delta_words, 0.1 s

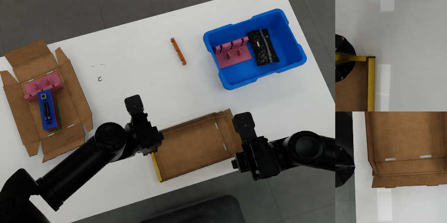R 230 942 64, -1 100 0, 97 0 26, 0. L -60 993 118, 3 100 -7, 95 0 32, 9. Camera 1024, 0 97 24, 100 0 0

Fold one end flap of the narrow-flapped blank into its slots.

R right 1 L left 1 away 13 cw 4 close 9
